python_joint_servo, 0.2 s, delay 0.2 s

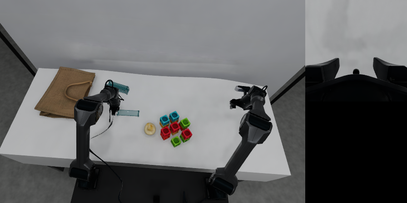R joints -29 129 -97 7 54 -25, 442 -483 133, 17 -1 -99, 5 100 0, 69. L joints -8 132 -82 6 43 -104, 420 257 43, 5 7 -100, -100 -2 -5, 19. Camera -121 2 1101, 50 2 -86, 7 -100 2
right.servo_j([-0.507, 2.247, -1.690, 0.116, 0.934, -0.440])
right.gripper.move(0.069)
left.servo_j([-0.143, 2.311, -1.436, 0.109, 0.744, -1.812])
left.gripper.move(0.019)

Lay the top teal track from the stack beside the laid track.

right.gripper.move(0.070)
left.servo_j([-0.128, 2.298, -1.635, 0.095, 0.845, -1.648])
left.gripper.move(0.058)
